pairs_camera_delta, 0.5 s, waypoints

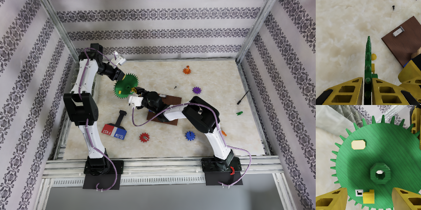R -144 -63 992, -78 -44 44, 30 -88 -36, 47. L -194 -162 963, 59 15 79, 62 54 -57, 7. Camera 957, -1 -50 -87

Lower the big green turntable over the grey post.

R: rotation rx=-0.1 ry=+0.0 rz=-0.1 grip=+1 | L: position x=+3 y=+20 z=-1 rotation rx=-6.4 ry=+2.3 rz=-0.7 grip=-7
